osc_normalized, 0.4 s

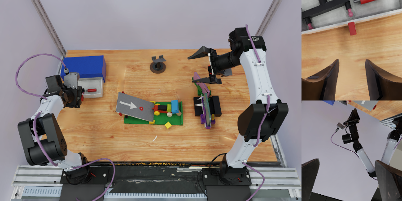R 340 -149 319, 16 75 -64, -91 -13 -39, 90. L 336 391 84, 63 -3 -78, -14 -99 -8, 39. Camera -196 -4 958, 52 2 -85, 1 -100 -2

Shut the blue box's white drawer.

[0.000, 0.000, 0.000, 0.000, 0.000, 0.000, -1.00, 0.034, -0.018, -0.151, -0.075, -0.026, 0.138, 0.13]
